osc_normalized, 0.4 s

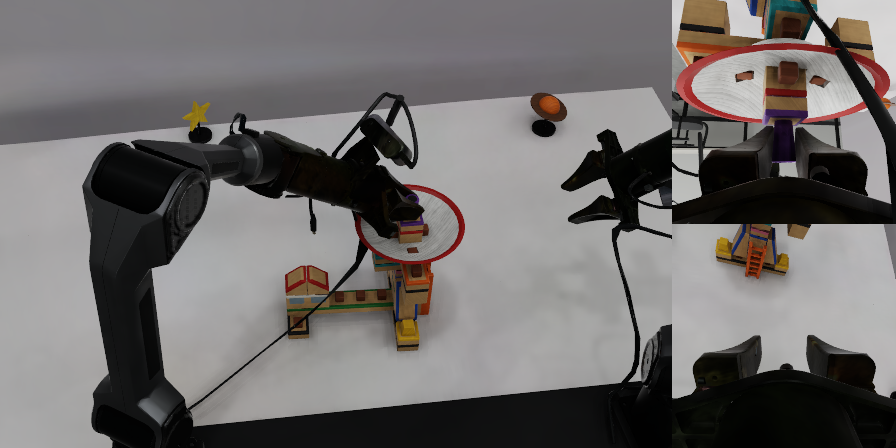R 297 -274 199, 26 59 -77, 95 -2 30, 43. L 289 -34 228, 15 -80 -59, 98 18 1, 17. Camera -489 151 1047, 68 -7 -73, -11 -99 0

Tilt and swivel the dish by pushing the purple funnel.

[0.000, 0.000, 0.000, 0.000, 0.000, 0.000, 0.13, 0.004, -0.055, 0.005, 0.165, -0.003, 0.012, 1.00]
